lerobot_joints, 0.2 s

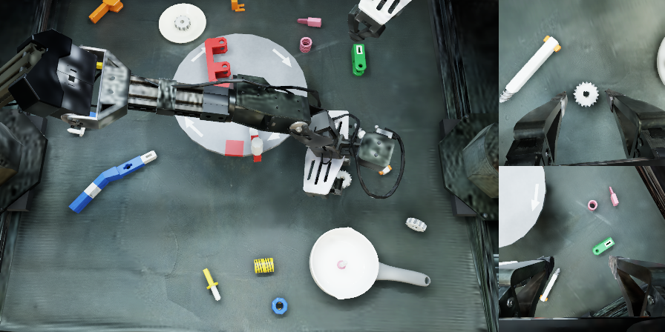R joints -36 -15 24 1 66 -1, 186 -201 200, 14 21 -97, 83 -56 0, 65. L joints 1 51 -34 -11 46 23, -21 -186 20, -15 -48 -87, -96 29 0, 49. Camera -263 -23 776, 33 1 -95, 2 -100 0
{"right_j1.pos": -36.3, "right_j2.pos": -15.1, "right_j3.pos": 23.8, "right_j4.pos": 1.1, "right_j5.pos": 65.8, "right_j6.pos": -1.2, "right_grip.pos": 100, "left_j1.pos": 0.8, "left_j2.pos": 50.8, "left_j3.pos": -34.4, "left_j4.pos": -11.4, "left_j5.pos": 45.5, "left_j6.pos": 22.9, "left_grip.pos": 74}

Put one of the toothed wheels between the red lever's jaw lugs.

{"right_j1.pos": -36.3, "right_j2.pos": -15.1, "right_j3.pos": 23.8, "right_j4.pos": 1.1, "right_j5.pos": 65.8, "right_j6.pos": -1.2, "right_grip.pos": 100, "left_j1.pos": 0.5, "left_j2.pos": 51.6, "left_j3.pos": -34.7, "left_j4.pos": -11.1, "left_j5.pos": 45.4, "left_j6.pos": 22.7, "left_grip.pos": 75}
